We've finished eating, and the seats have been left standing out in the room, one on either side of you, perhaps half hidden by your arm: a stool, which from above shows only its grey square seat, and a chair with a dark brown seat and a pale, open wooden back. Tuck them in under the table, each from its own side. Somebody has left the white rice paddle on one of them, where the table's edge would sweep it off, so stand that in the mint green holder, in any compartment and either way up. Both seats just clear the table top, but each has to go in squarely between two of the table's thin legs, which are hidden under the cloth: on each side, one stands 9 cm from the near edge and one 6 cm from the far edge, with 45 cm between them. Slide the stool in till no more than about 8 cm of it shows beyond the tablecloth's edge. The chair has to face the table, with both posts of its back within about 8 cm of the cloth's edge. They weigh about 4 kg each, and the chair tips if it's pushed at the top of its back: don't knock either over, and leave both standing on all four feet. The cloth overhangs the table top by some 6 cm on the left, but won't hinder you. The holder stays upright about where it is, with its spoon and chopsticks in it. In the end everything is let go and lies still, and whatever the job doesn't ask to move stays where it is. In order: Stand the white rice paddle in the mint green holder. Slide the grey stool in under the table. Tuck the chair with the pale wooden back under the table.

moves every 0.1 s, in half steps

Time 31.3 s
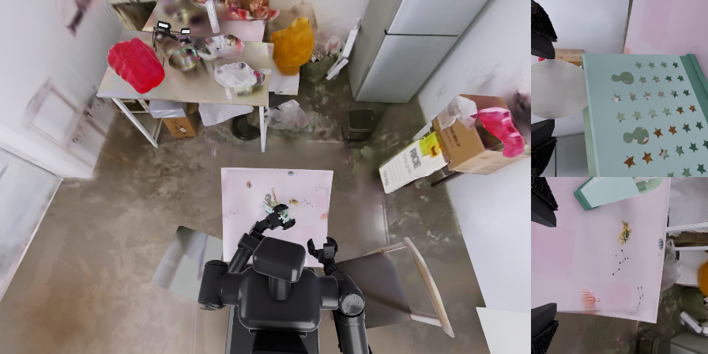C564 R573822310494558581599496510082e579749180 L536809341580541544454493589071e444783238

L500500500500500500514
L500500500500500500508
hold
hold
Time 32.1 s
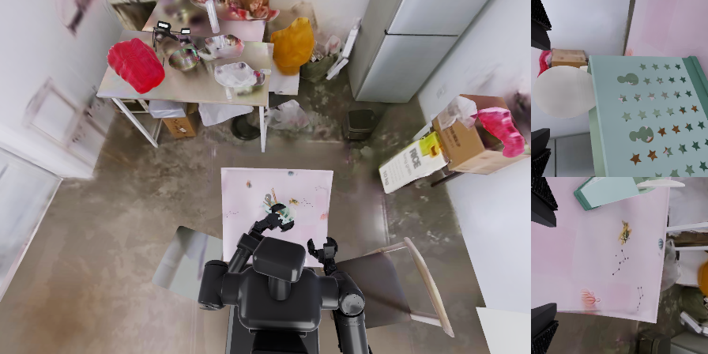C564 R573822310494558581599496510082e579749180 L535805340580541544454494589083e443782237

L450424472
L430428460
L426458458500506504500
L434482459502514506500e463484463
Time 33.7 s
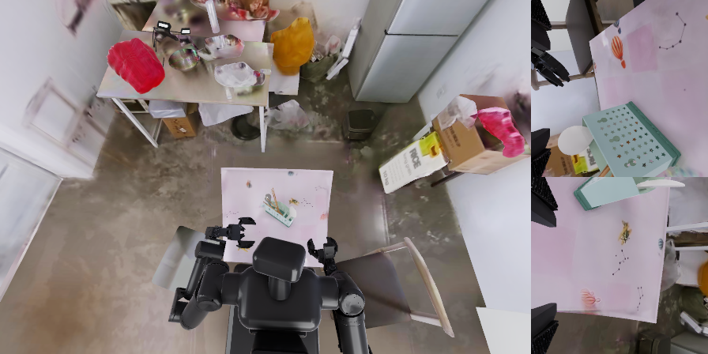C564 R573822310494558581599496510082e579749180 L486800309582557507507478597083e416768220

L439526465503522512500
L441526467503522512500
L439526465503522512500e444458507
L441526465503522510500e440452507
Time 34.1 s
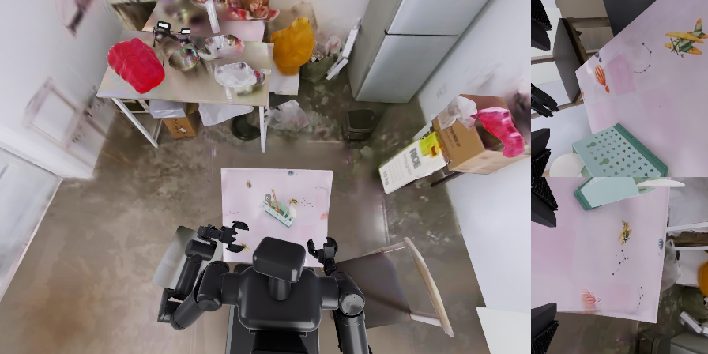C564 R573822310494558581599496510082e579749180 L474805302577563495525476594083e407762221

L441528463503522512500
L441528463503522512500
L441526465505522510500e449448514
L441526465505522510500e442438521
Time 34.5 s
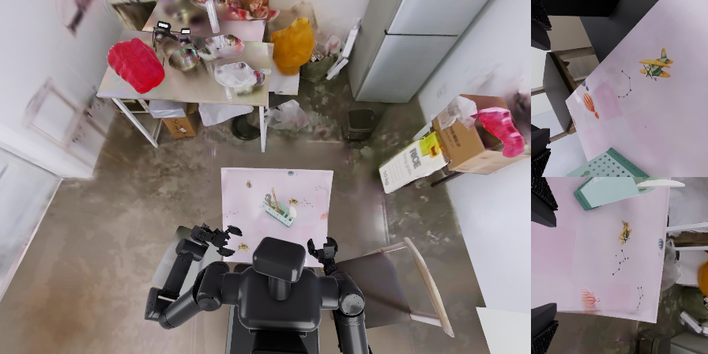C564 R573822310494558581599496510082e579749180 L462810295571569486542475587083e397753224

L436528459501524512500
L443528463501522512500
L443526465503522512500e462448521
L441528463505522512500e456438528
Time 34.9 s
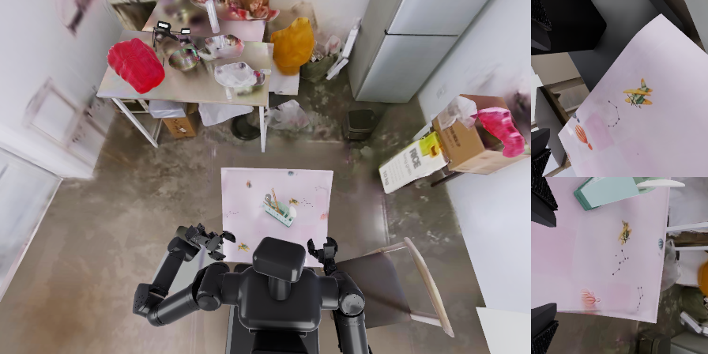C564 R573822310494558581599496510082e579749180 L451815288563575477557476578083e390744228

L439528461503524512500
L441528461503524512500
L441528463503522512500e478458524
L441528463503522512500e474452526
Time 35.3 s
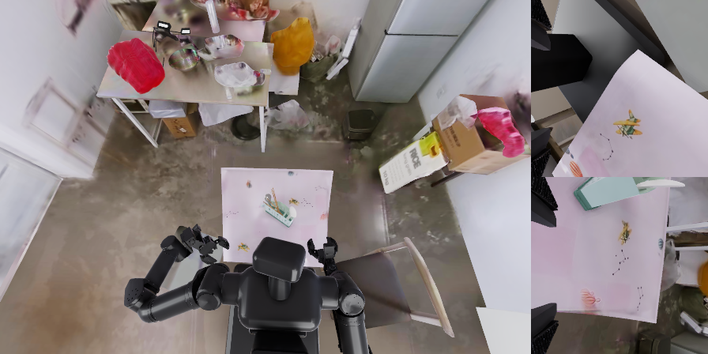C564 R573822310494558581599496510082e579749180 L439820281552580470571479567083e385736232

L436528459503524512500
L441528461503524512500
L443526465503522512500e491482511
L443524467505522510500e493482509
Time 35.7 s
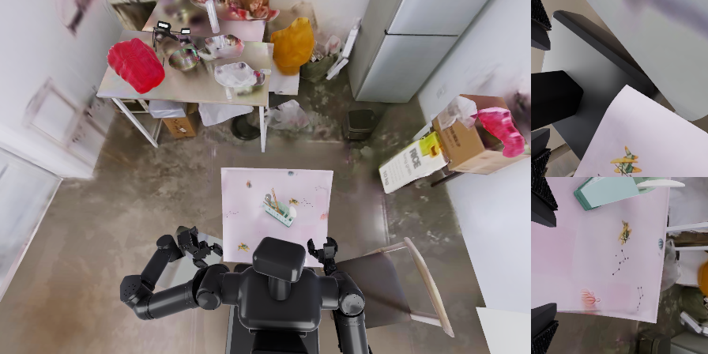C564 R573822310494558581599496510082e579749180 L427825273540585465583483553083e383732234

L439526463503524512500
L441526465503522512500
L443524467505522510500
L443524467505522510500
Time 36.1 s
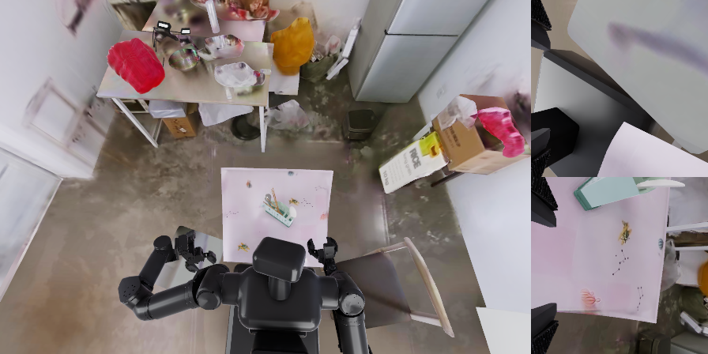C564 R573822310494558581599496510082e579749180 L414831266526588461592489537083e383732234

L445524468505520510500
L445526470505520510500
L443526469505522510500e503502488
L446524472507522509500e501496488
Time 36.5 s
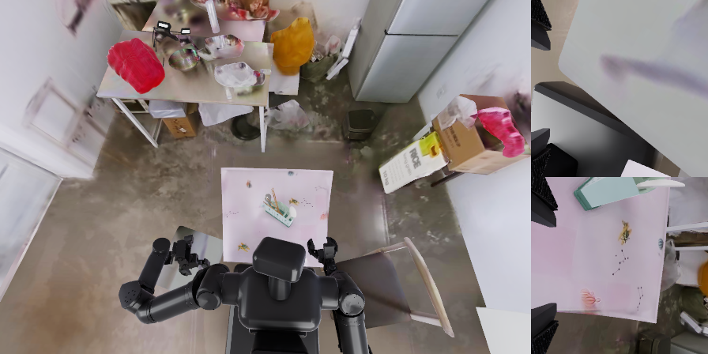C564 R573822310494558581599496510082e579749180 L403836259514591461598494521083e385735230

L441522467505524512500
L443524463505522510500
L449524468505520510500
L448524476507520509500e504490476
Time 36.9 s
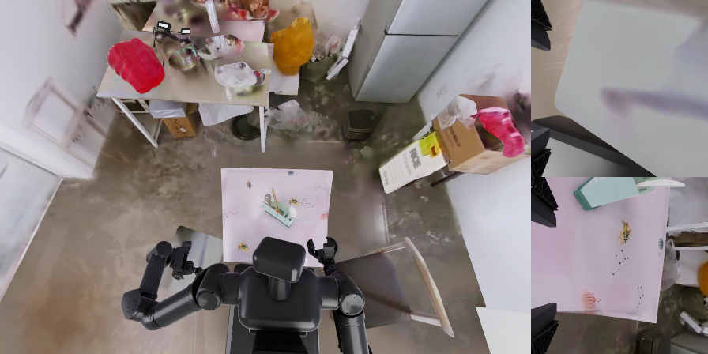C564 R573822310494558581599496510082e579749180 L391841252501593463600501505083e387737225

L443524469505524512500e494468476
L439522463503524514500
L445522460503524510500
L441522461503526512500e482440498
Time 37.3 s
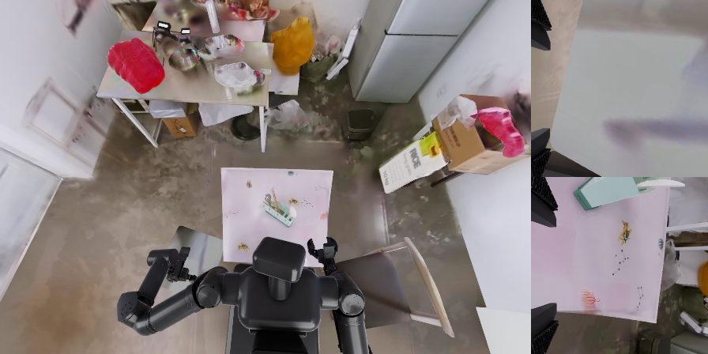C564 R573822310494558581599496510082e579749180 L379846247488594469599509489083e386730221

L442520459503524512500e484446501
L444522454501524510500
L444524452501524510500
L446524454501524510500
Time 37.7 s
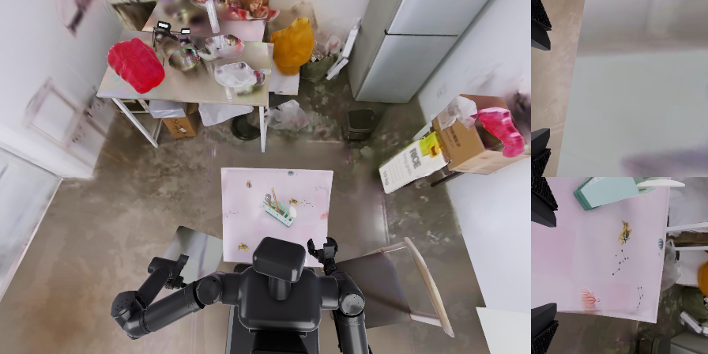C564 R573822310494558581599496510082e579749180 L367851240475594475594517472083e384722221

L446524454501522510500
L444524456503522510500
L448524456501520508500
L471514466498512504500
